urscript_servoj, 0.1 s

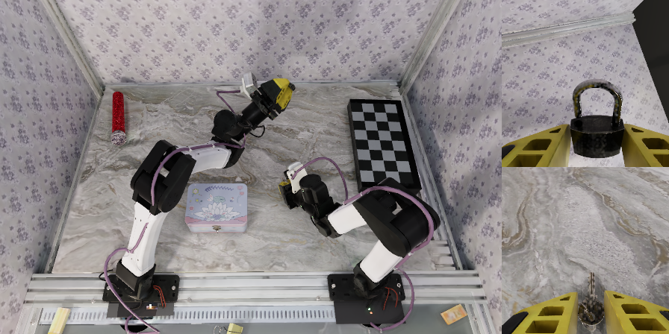R joints 35 94 19 44 5 3, 308 -107 28, 75 42 -52, 49 -87 0, 16. L joints -38 126 81 76 21 -97, 440 -90 316, 44 -76 48, -32 36 87, 31. Camera -175 0 952, 51 1 -86, 0 -100 -1
servoj([0.6060, 1.6453, 0.3285, 0.7741, 0.0849, 0.0550]) # right
rq_move(212) # right
servoj([-0.6565, 2.1922, 1.4074, 1.3294, 0.3623, -1.6898]) # left
rq_move(169) # left

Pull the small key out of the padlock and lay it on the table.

servoj([0.6082, 1.6480, 0.3272, 0.7618, 0.0886, 0.0536]) # right
rq_move(229) # right
servoj([-0.6678, 2.2743, 1.4687, 1.4927, 0.3453, -1.6972]) # left
rq_move(255) # left
